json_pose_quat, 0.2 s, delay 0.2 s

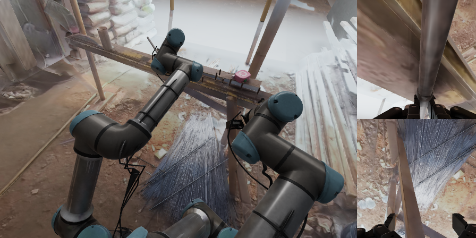R 378 -304 731, 50 0 -87, -2 100 -1, 87. L 857 55 763, 67 28 -69, -38 93 1, 15. Camera -88 -45 1284, 67 0 -74, 2 -100 2
{"right": {"position": [0.378, -0.304, 0.731], "rotation": [0.258, -0.010, 0.966, -0.002], "gripper": 0.087}, "left": {"position": [0.857, 0.055, 0.763], "rotation": [0.383, -0.175, 0.904, 0.079], "gripper": 0.015}}

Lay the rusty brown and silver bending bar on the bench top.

{"left": {"position": [0.855, 0.055, 0.767], "gripper": 0.032}}
